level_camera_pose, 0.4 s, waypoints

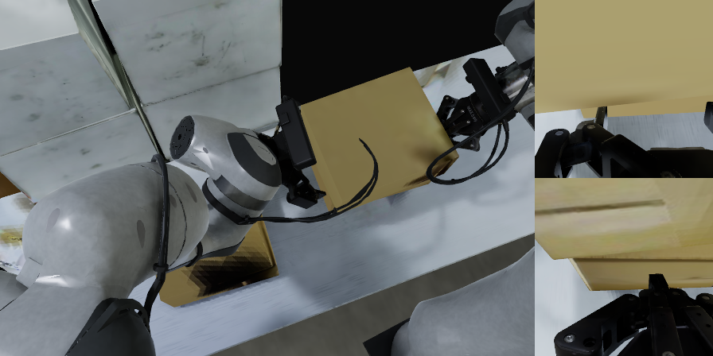R 329 827 473, -65 74 -17, -26 -1 97, 0. L 98 849 408, 66 73 16, 24 0 -97, 88. Camera 951, 0 90 43, 100 0 0
R582707368435574483474499597000 L525712352566573516524500403088

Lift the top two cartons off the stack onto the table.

R586721371432571480472500596000 L539724358569571516524500403088
